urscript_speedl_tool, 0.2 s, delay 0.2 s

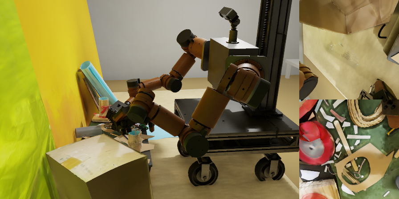R -194 891 1852, -16 99 -4, 80 15 57, 24, tips -95 -80 143, -86 -100 144, -62 -117 142, -37 -90 42, -18 -109 36. L -40 727 1492, 54 80 -26, -79 59 19, 151, tips -95 46 167, -181 205 114, -158 229 110, -37 91 42, -19 109 34. Camera 911, 0 34 94, 100 0 0

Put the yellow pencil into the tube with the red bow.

speedl(in_tool([0.001, 0.002, 0.010, 0.00, 0.00, 0.00]), a=5) # right
rq_move(216) # right
set_thumb([0.000, 0.000, 0.000]) # right
set_index([0.000, 0.000, 0.000]) # right
set_middle([0.000, 0.000, 0.000]) # right
set_ring([0.000, 0.000, 0.000]) # right
set_little([0.000, 0.000, 0.000]) # right
speedl(in_tool([0.000, 0.000, 0.000, 0.00, 0.00, 0.00]), a=5) # left
rq_move(2) # left
set_thumb([0.000, 0.000, 0.000]) # left
set_index([0.000, 0.000, 0.000]) # left
set_middle([0.000, 0.000, 0.000]) # left
set_ring([0.000, 0.000, 0.000]) # left
set_little([0.000, 0.000, 0.000]) # left
